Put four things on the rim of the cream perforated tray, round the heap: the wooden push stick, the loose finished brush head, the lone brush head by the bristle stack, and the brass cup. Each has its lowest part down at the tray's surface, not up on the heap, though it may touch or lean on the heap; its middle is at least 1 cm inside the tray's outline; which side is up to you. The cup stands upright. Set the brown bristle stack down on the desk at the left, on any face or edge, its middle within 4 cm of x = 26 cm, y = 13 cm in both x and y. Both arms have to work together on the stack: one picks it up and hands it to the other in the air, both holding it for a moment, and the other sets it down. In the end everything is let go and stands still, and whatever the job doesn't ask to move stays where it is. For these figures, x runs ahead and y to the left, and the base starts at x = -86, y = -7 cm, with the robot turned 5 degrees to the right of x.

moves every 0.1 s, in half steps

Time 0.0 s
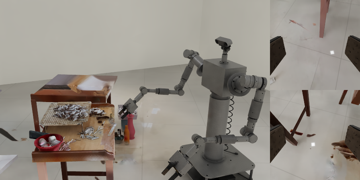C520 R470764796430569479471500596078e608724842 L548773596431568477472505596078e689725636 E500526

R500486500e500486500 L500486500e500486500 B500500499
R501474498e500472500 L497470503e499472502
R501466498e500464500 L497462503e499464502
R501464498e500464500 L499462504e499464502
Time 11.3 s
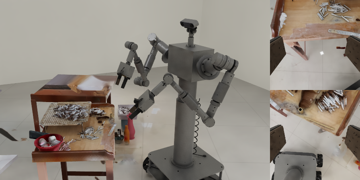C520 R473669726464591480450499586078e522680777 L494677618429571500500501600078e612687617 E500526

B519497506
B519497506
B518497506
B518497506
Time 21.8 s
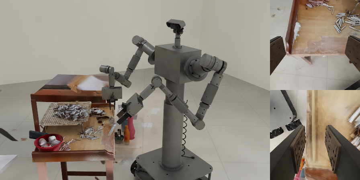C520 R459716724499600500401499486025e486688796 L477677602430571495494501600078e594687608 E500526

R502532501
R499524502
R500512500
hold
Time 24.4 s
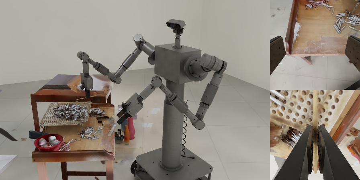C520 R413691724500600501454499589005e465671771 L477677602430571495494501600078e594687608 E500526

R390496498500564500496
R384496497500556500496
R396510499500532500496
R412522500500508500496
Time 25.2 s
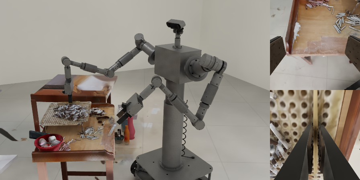C520 R380701723500600501492499600005e452657767 L477677602430571495494501600078e594687608 E500526

R496516500e497504512
Re497502510
hold
hold
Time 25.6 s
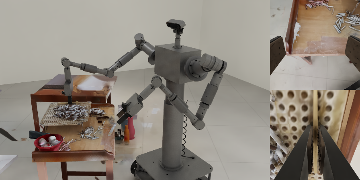C520 R380702723500600501491499600005e452657768 L477677602430571495494501600078e594687608 E500526

hold
R500498500500500500523
R500496500500500500523
R509474493500500500511
R517454487
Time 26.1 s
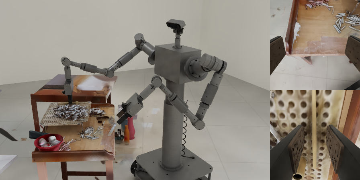C520 R381699723501600502492498600027e452657767 L477677602430571495494501600078e594687608 E500526

R546444462499490502500
R571444442499478502500
R592466426498458499500
R597486420498444499500
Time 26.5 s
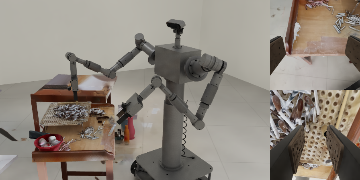C520 R396690711499600501470499595027e456658762 L477677602430571495494501600078e594687608 E500526

R601496418500434500500
R603498419500428500500
R600498420500428500500
R599500421500428500500e523502476
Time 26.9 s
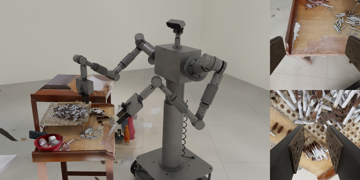C520 R417690695499600501426499567027e464660756 L477677602430571495494501600078e594687608 E500526

R600504420500430500500e524500475
R600508420500432500500
R591534428498442499500
R580558438498452499500
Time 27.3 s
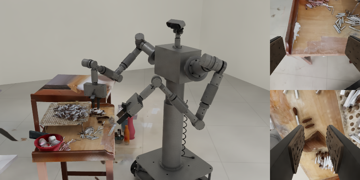C520 R436695678499600500404499526027e470661751 L477677602430571495494501600078e594687608 E500526

R558568455501472498500
R541568469500488500500
R524554482
R518540490
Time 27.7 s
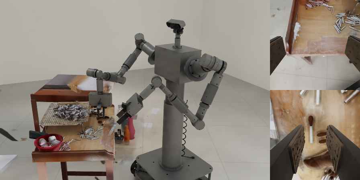C520 R444708672500600500401500517027e475665751 L477677602430571495494501600078e594687608 E500526

R509518493
R504504498
hold
hold
R502518501
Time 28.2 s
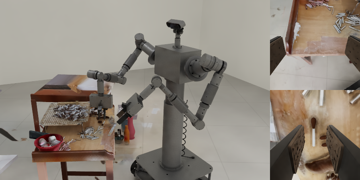C520 R445710671500600499401500517027e476666751 L477677602430571495494501600078e594687608 E500526

R505536499503500499500
R506544501
R503542499
R500532500
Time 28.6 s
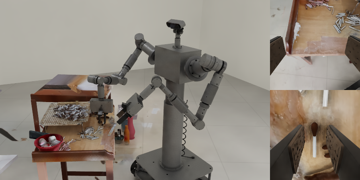C520 R445718671500600501401500517027e478667752 L477677602430571495494501600078e594687608 E500526

R502524501
R502512501
hold
hold
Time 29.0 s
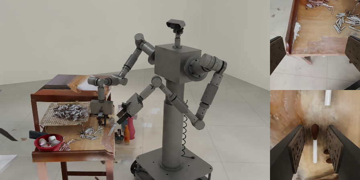C520 R445721672500600501401500517027e478668752 L477677602430571495494501600078e594687608 E500526

hold
R500500500500500500473
R500498500500500500473
R500498500500500500491
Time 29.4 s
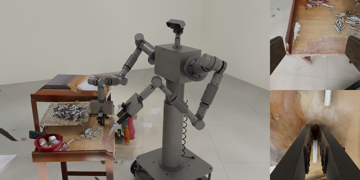C520 R445721671500600501401500517009e478668752 L477677602430571495494501600078e594687608 E500526

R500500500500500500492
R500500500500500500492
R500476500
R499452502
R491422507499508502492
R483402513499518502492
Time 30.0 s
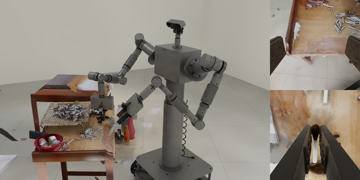C520 R446709673500600501402500521007e477666751 L477677602430571495494501600078e594687608 E500526

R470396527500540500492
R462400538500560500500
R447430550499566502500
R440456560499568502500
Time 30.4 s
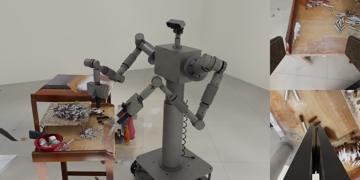C520 R438692679500600500416500555000e473662749 L477677602430571495494501600078e594687608 E500526

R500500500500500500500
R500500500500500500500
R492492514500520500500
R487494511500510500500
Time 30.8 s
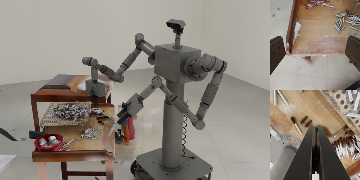C520 R434690683499600500425499566000e472662750 L477677601430571495494501600078e595687608 E500526

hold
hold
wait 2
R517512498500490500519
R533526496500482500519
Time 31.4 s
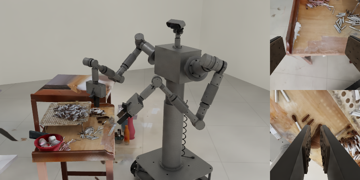C520 R436693683499600501422499563015e473664751 L477677601430571495494501600078e595687608 E500526

R551546495500466500508
R561556494500452500500
R554558495501456498500
R541556497500466500500
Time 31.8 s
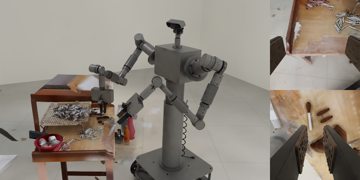C520 R447704682499600501407499536019e478670755 L477677601430571495494501600078e595687608 E500526

R526544499500482500500
R514536499500494500500
R504518500
hold
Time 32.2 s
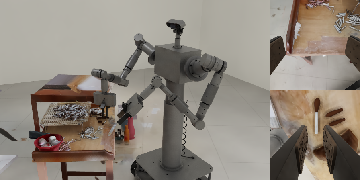C520 R449710681499600500405499531019e481673757 L477677601430571495494501600078e595687608 E500526

hold
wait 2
R499518502
R496536502500502500500
R498542503
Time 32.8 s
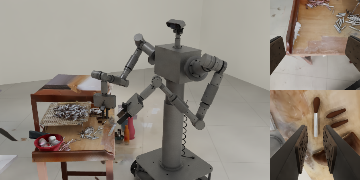C520 R449714682499600500405499531019e481674758 L477677601430571495494501600078e595687608 E500526

R499542502
R500532500
R502524501
R500512500
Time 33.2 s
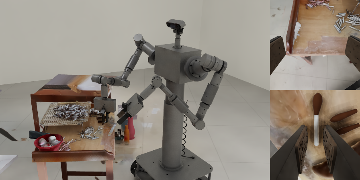C520 R449720682499600500405499532019e483675760 L477677601430571495494501600078e595687608 E500526

hold
hold
hold
R500500500500500500481
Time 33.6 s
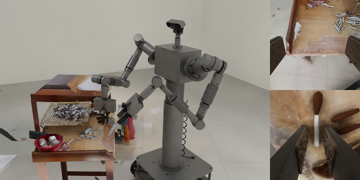C520 R449721682499600500405499532012e483676760 L477677601430571495494501600078e595687608 E500526

R500500500500500500481
hold
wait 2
R499476502
R498452503
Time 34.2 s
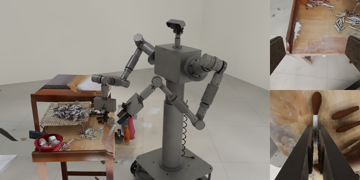C520 R450720682500600501405500532004e483675760 L477677601430571495494501600078e595687608 E500526

R486424512500514500496
R473406521500526500496
R460404532500546500496
R454412538500564500496
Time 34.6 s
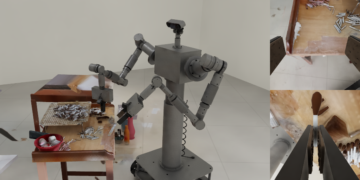C520 R444700687501600501417500555004e478671756 L477677601430571495494501600078e595687608 E500526

R448432546498568499496
R443448550497568501496
R437470556500568500496
R432486560500568500496
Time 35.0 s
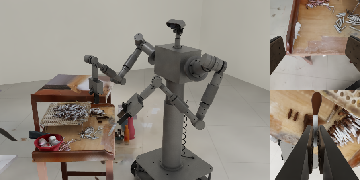C520 R434691696500600499449501586004e475669756 L477677601430571495494501600078e595687608 E500526

R426496566500566500497
R423500571500562500497
R430514563500540500497
R441528553500520500497
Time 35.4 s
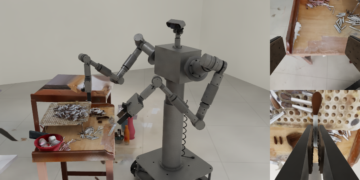C520 R418691710500600499489501599004e471669760 L477677601430571495494501600078e595687608 E500526

R462540538500508500497
R478548522
R489542510
R496530507
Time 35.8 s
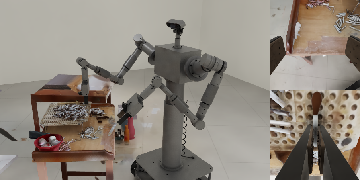C520 R411701716499600500493500600004e471672766 L477677601430571495494501600078e595687608 E500526

R498514503
hold
hold
hold
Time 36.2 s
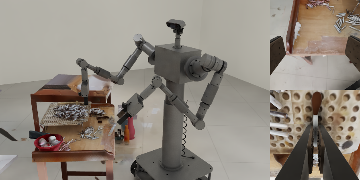C520 R411702716499600500493500600004e471672766 L477677601430571495494501600078e595687608 E500526

R501498498500500500540
R501498498500500500540
R505474499500500500540
R512452495500500500524
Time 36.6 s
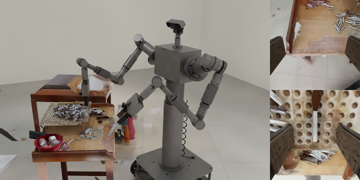C520 R413699716500600500493500600059e472672765 L477677601430571495494501600078e595687608 E500526

R544442477500500500511
R572440464
R597474453502502501500
R608508447
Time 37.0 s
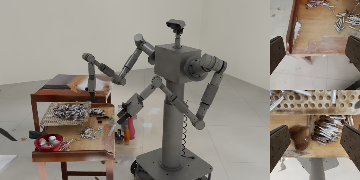C520 R425690710499600500494500600066e475671760 L477677601430571495494501600078e595687608 E500526

R602544453500502500500
R589564460
R568570471
R551564477
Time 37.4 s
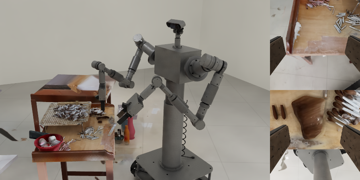C520 R445704700499600500494500600066e492677759 L477677601430571495494501600078e595687608 E500526

R534548485
R525536489
R512518495
R504504500e492500505
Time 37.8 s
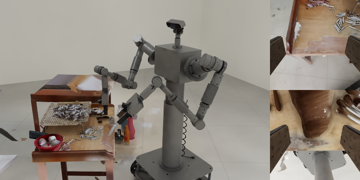C520 R449710698500600500494500600066e497680760 L477677601430571495494501600078e595687608 E500526

Re488500505
hold
hold
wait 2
R501518503501502498500
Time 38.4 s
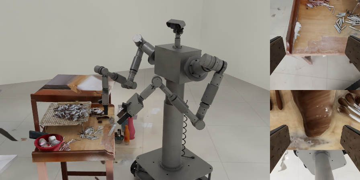C520 R449711698500600500495500600066e497680761 L477677601430571495494501600078e595687608 E500526

R503536506
R504542505
R502542504
R501534503
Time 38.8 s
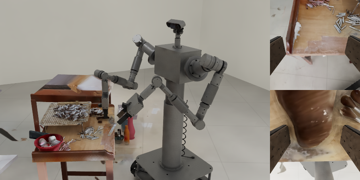C520 R449719700500600501496499600066e498682764 L477677601430571495494501600078e595687608 E500526

R500524500e494506515
R500512500e488504512
hold
hold
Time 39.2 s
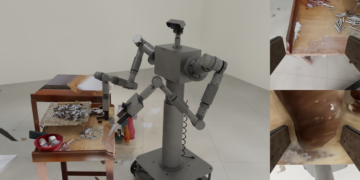C520 R450721699501600500495500600066e498682765 L477677601430571495494501600078e595687608 E500526

hold
hold
R500498500500502500472
R500498500500502500472
R500500500500500500488
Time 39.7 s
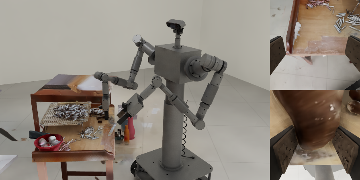C520 R450721699500600500496500600044e498682765 L477677601430571495494501600078e594687608 E500526

R501500498500500500494
R501498498500500500494
R500498500500500500494
R500476500500500500504 L492498518501510498500
R500454500 L484498535499520497500
R499436486500484504500 L475494550500538496500
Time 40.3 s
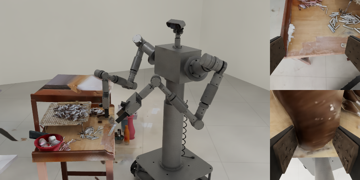C520 R450716699500600501494499600044e496681764 L475676607431572504505500600078e591686607 E500526

R501428475498466508500 L471492562501552494500
R500440468494450510500 L470490559500556493500
R500456465493438512500 L475490555497558494500
R501468463493436512500 L474490552497558494500
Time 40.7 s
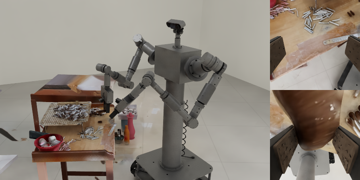C520 R451705694494600497461501592044e491679762 L470676618440575527541500591078e582680599 E500526

R501474463491436511500 L475490550499558495500
R499480462488436509500 L475488550497558494500
R501482463489436507500 L476490553497558494500
R501482463487436506500 L473488558496558495500
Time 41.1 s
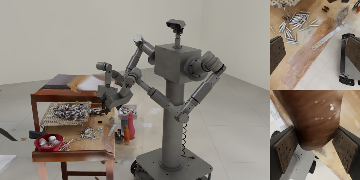C520 R451701685492599485422503563044e485679764 L465675629461579548576498565078e567670594 E500526

R502482462485436505500 L472490560493558496500
R502482462486436504500 L469494568495550497500
R503480460486436501500 L466500573495542497500
R501478454487438499500 L473512565497524498500
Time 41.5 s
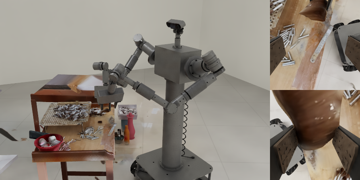C520 R452697676502596471401506511044e478676766 L458676644484582555595498531078e551657597 E500526

R503476448488438497500 L477520554500506500500
R503476455492460498500 L487526539
R502478462496482500500 L495526525
R501488478498492499500 L498514511
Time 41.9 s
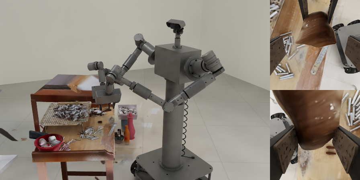C520 R452693668511594468401506486044e473671762 L456680651485582555596498529078e548657601 E500526

R500496493 L501504503
hold
hold
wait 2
L496514511499498502500
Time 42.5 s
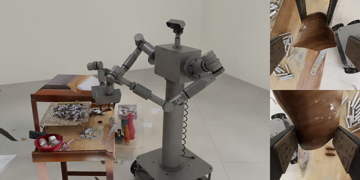C520 R452692667511594468401507486044e472671761 L456681651485582555596497529078e548657601 E500526

L493528524497496501500
L496534527
L494532526
L495528520
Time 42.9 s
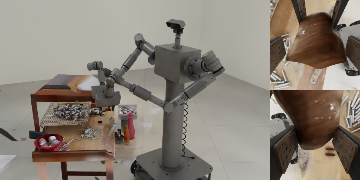C520 R452692667511594468401507486044e472671761 L454688657484583554595498531078e549659605 E500526

L496520514
L499510506
hold
hold
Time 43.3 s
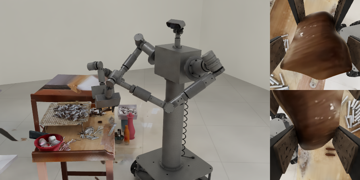C520 R452692667511594468401507486044e472671761 L454690658484583554595498531078e549660606 E500526

hold
L500500500500500500476
L500500500500500500476
L500498500500500500491
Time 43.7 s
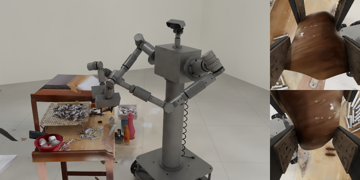C520 R452692667511594468401507485044e472671761 L453690658484583554595498531060e549660606 E500526

L501498503500500500494
L500500500500500500494
L500500500500500500494
L500498500500500500504
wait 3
R500498500500500500522
R500496500500500500522
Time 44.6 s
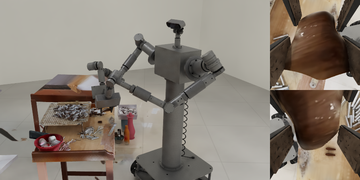C520 R452692667511594468401507485061e472670761 L453690658484583554595498531060e549660606 E500526

R495476516500500500508
R491458532
R469466556505476503500 L505500475
R453482577509452505500 L511502453
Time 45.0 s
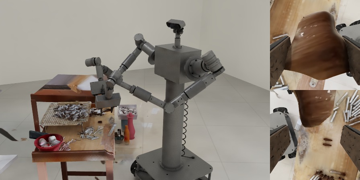C520 R448686676514595472404506472066e467668763 L454690656484583554595498531060e551661605 E500526

R449502572511440509500 L499508423503472502500
R456516560515432511500 L485514403505446503500
R460520553514428513500 L479522405504434505500
R459520550510428515500 L474520418504430505500
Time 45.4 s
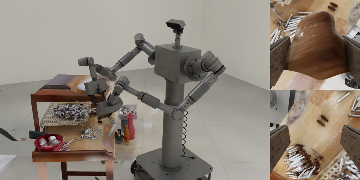C520 R440690687517598487426504433066e456663768 L451692639465581547580500560060e560668600 E500526

R459520550507428516500 L472522426504430505500
R460520548507430516500 L472520433503430506500
R460528548504430516500 L473522431503430506500
R459536550502428517500 L471524430501430505500
